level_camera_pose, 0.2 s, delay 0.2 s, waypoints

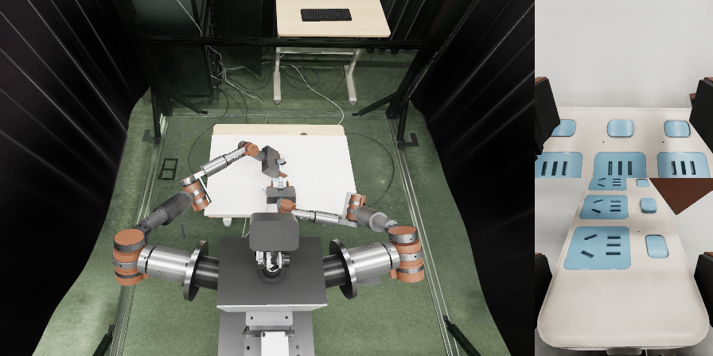R 93 1330 669, -1 51 86, 100 -1 2, 72. L 114 1292 737, 71 71 -1, 2 -4 -100, 72. Camera 1360, 2 88 47, 100 -2 0
R523833417499551586600499502072 L529823434571571499502496400072

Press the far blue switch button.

R523833417498550586600499502072 L526818434571570500502497400072
